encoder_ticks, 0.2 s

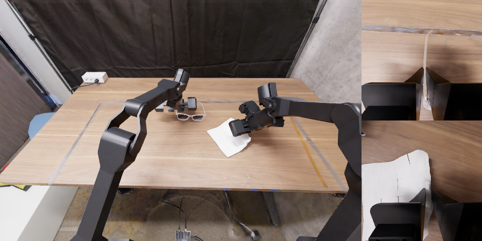R joints -2 112 75 -28 -9 -19, 453 -239 42, 43 14 -89, 32 -95 0, 6. L joints -22 144 127 -42 -13 -20, 576 63 46, 54 3 -84, 4 -100 -1, 1. Camera 28 23 540, 69 2 -73, 2 -100 -1
2026,3322,2903,1733,1947,1835,6,1801,3688,3487,1570,1901,1817,1

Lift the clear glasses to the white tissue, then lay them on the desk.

1995,3366,2920,1755,1937,1842,0,1801,3709,3510,1563,1890,1805,0
